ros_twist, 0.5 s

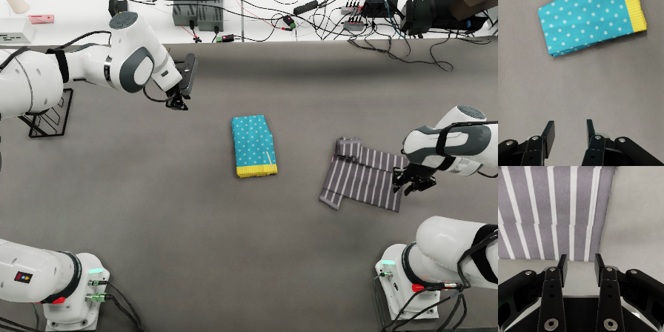R 242 -547 69, -29 13 -95, -30 -95 -4, 36. L 531 185 202, 3 -22 -98, -98 16 -7, 40. Camera -66 -7 1043, 39 -2 -92, -3 -100 1

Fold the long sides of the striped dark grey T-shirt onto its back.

right_twist: {linear: {x: -0.013, y: -0.019, z: -0.019}, angular: {x: -0.04, y: 0.03, z: -0.06}}
right_gripper: {position: 0.036}
left_twist: {linear: {x: 0.008, y: 0.006, z: 0.004}, angular: {x: 0.01, y: 0.01, z: -0.01}}
left_gripper: {position: 0.039}
